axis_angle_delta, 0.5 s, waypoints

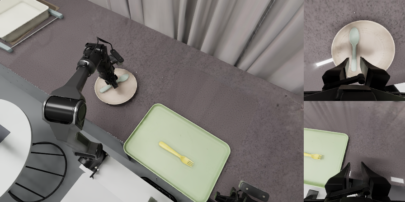R 165 -233 91, 62 10 -77, 16 -99 0, 29. L 287 419 58, 11 5 -99, -34 -93 -8, 30. Camera -14 -10 802, 38 26 -89, 55 -83 0

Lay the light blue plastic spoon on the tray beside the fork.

right position: 0.0 0.0 0.0; gripper: 3.0
left position: 0.9 0.2 -3.9; rotation: -0.43 0.89 0.14 7.6; gripper: 3.1
